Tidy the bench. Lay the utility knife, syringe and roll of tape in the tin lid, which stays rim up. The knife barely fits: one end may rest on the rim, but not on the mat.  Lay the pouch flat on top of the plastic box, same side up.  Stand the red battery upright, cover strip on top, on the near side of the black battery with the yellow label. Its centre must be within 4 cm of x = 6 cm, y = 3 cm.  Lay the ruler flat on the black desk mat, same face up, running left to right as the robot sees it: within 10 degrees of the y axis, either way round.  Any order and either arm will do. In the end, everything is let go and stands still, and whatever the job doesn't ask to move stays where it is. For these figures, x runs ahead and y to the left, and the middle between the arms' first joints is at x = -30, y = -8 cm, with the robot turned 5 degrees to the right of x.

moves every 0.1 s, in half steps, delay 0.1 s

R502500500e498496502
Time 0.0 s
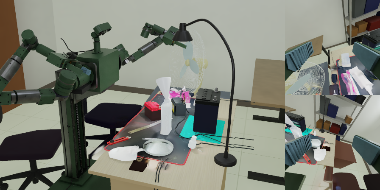C520 R441597594587537467477472407086e338617563 L578598773588537471459531414086e541597867

R506504503501500504500e495486507 L496498497
R513510505500498510500e492472513 L496498497
R522516504499498516500e489456518
R530520505501498518500e487440526
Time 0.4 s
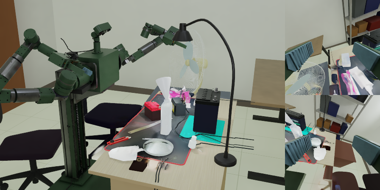C520 R443598595585541468479470407086e337613565 L578598773588537471459531414086e541598867

R537526507502498523500e488426530
R541532508501498527500e496410534
R547540509498496530500e508396534
R553548510500494533500e522386535
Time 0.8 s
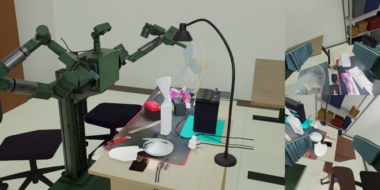C520 R453605596577557470488467407086e337594572 L578598773588537471459531414086e541597867

R557558512500492535500e538378536
R558568515499492536500e559372535
R558578515501490539500e579372533
R556590518501488539500e600378529
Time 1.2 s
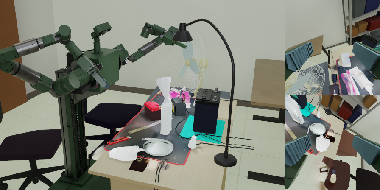C520 R465618599562574474503465406086e349569579 L578598773588537471459531414086e541597867

R553600522501486539500e621386526
R546608527503484539500e638396523
R537616529503484539500e653412522
R528622534503482537500e665432518
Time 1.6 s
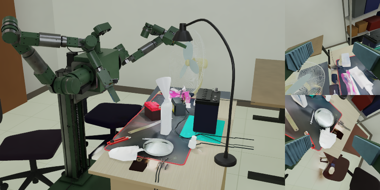C520 R475640604542589481523470408086e375549584 L578598773588537471459531414086e541597867

R519624538506480536500e670452517
R508622542508482536500e670470517
R498618542508482534500e666488516
R492612545507482530500e654504514
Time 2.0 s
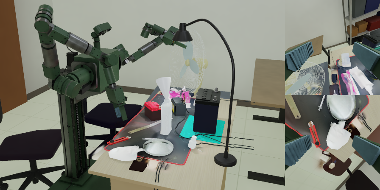C520 R478665612520597490543482412086e408541587 L578598773588537471459531414086e541597867

R484602544507484526500e640516514
R478590543508486522500e619522514
R479576539509488520500e601526513
R480560531507490516500e581526511
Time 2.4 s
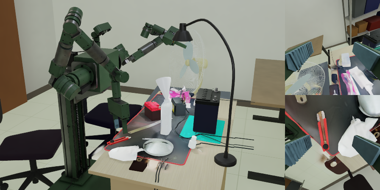C520 R475682620507600496554493416086e431544589 L578598773588537471459531414086e541597867

R483544523504494511500e557520509
R489526514503496507500e533512506
R495510505e512504502
hold
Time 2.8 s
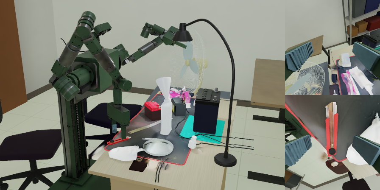C520 R472690624500600500558500419086e442547591 L578598773588537471459531414086e541597867

hold
hold
hold
R500502502500500500460
R499504504500500500460
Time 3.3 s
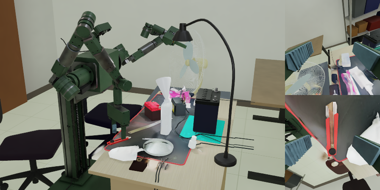C520 R473690624500600500558500419078e443547591 L578598773588537471459531414086e541597867

R502506502500500500476
R502506502
R500504502
R500504500
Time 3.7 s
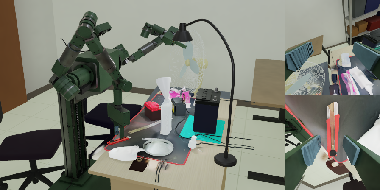C520 R473691625500600500558500419045e444548592 L578598773588537471459531414086e541597867

R502506502
R502506502
R502506502
R500504502
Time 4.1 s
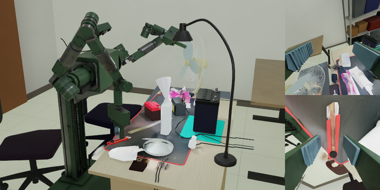C520 R473692625500600500558500419045e446548593 L578598773588537471459531414086e541597867

R500506502
R502506500
R500506500
R500506502
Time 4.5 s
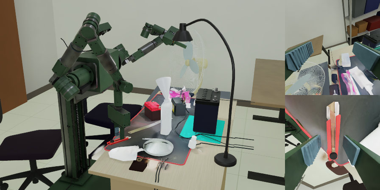C520 R473694625500600500558500419045e447548593 L578598773588537471459531414086e541597867

R502504502
R500504502
R500506500
R500508500
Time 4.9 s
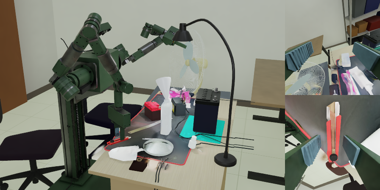C520 R473695626500600500558500419045e449549594 L578598773588537471459531414086e541597867

R500508502
R500504500
R500504500
R500506500
